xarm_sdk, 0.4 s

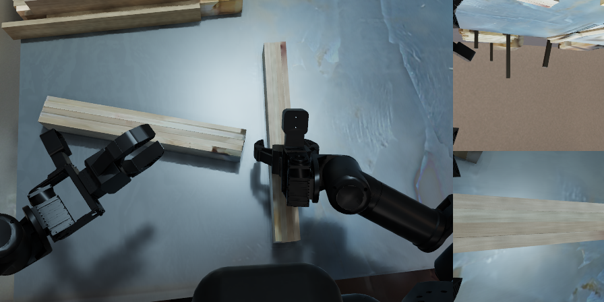R 416 -141 45, 57 -5 -82, -10 -99 -1, 94. L 387 114 298, 50 -87 0, 0 0 100, 94. Camera 145 28 1012, 26 -3 -96, -12 -99 0
right.set_servo_cartesian([416.5, -141.2, 45.1, -179.0, -35.0, -6.5])
right.set_gripper_position(850)
left.set_servo_cartesian([387.0, 113.6, 297.9, 89.9, 0.4, 29.8])
left.set_gripper_position(850)

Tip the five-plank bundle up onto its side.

right.set_servo_cartesian([424.9, -117.0, 118.7, -179.6, -35.4, -6.6])
left.set_servo_cartesian([386.9, 113.8, 297.8, 89.9, 0.4, 29.8])
left.set_gripper_position(847)
